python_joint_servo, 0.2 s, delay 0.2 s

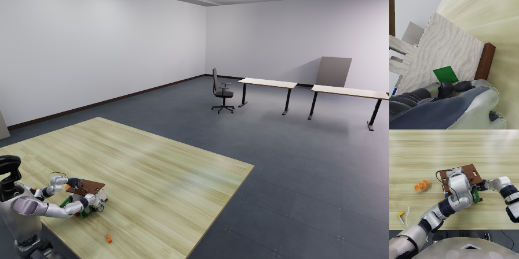R joints -48 -26 30 45 43 48 6, 376 -88 46, 26 93 -25, 45 -35 -82, 0, tips -8 88 128, -4 102 127, -12 81 87, -26 81 86, -39 85 77. L joints -42 -3 -44 -3 111 69 -86, 314 -10 176, 13 -40 -91, 96 27 1, 13, tips 3 81 132, 3 110 132, 12 82 88, 27 82 88, 40 85 79. Camera -206 -1270 1109, 76 50 -41, 55 -84 0
right.servo_j([-0.836, -0.461, 0.528, 0.791, 0.751, 0.842, 0.101])
right.gripper.move(0.000)
right.move_thumb(-0.008, 0.088, 0.128)
right.move_index(-0.004, 0.102, 0.127)
right.move_middle(-0.012, 0.081, 0.087)
right.move_ring(-0.026, 0.081, 0.086)
right.move_little(-0.039, 0.085, 0.077)
left.servo_j([-0.733, -0.058, -0.761, -0.055, 1.944, 1.209, -1.510])
left.gripper.move(0.013)
left.move_thumb(0.003, 0.081, 0.132)
left.move_index(0.003, 0.110, 0.132)
left.move_middle(0.012, 0.082, 0.088)
left.move_ring(0.027, 0.082, 0.088)
left.move_little(0.040, 0.085, 0.079)

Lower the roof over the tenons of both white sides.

right.servo_j([-0.840, -0.461, 0.529, 0.799, 0.748, 0.832, 0.105])
right.move_middle(-0.011, 0.081, 0.086)
left.gripper.move(0.000)
left.move_little(0.040, 0.086, 0.079)
